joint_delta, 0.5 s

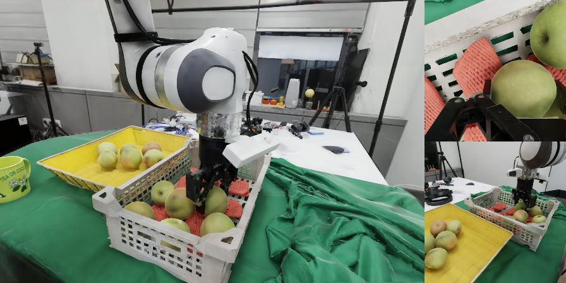R joints -26 22 7 -140 -5 161 -86, 456 -148 66, -1 0 -100, -95 31 1, 71. Camera 93 -297 357, 86 38 -34, 42 -91 5

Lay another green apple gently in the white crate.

R497503501498499509494460
